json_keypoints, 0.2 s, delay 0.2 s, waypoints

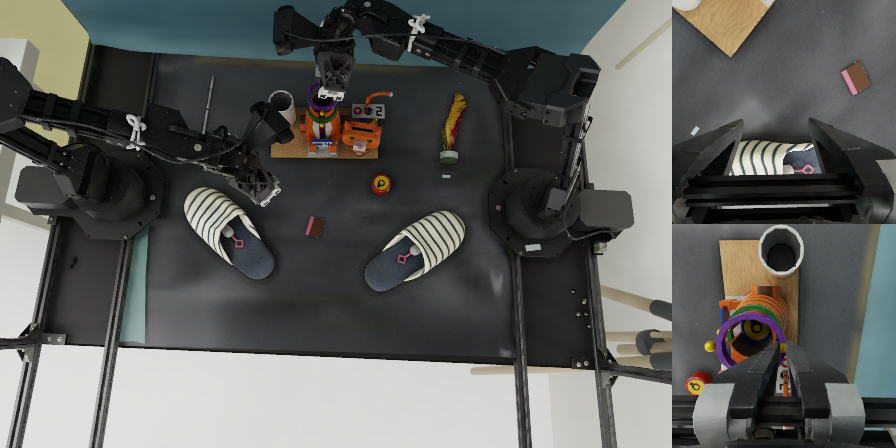R 216 14 173, 1 27 -96, 100 3 2, 4. L 18 134 134, 18 -19 -97, -72 -70 1, 59. Camera -269 -23 943, 23 0 -97, 4 -100 1
{"right": {"points": [214.5, -18.3, 288.2, 204.1, 13.5, 172.3, 228.3, 14.1, 172.8]}, "left": {"points": [-3.4, 156.9, 250.2, -10.7, 106.4, 134.6, 46.1, 161.9, 134.0]}}

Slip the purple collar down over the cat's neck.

{"right": {"points": [212.5, -14.3, 276.5, 202.9, 14.7, 160.1, 222.9, 15.3, 160.3]}, "left": {"points": [-3.2, 156.8, 251.1, -10.9, 106.0, 135.4, 46.8, 162.2, 135.0]}}
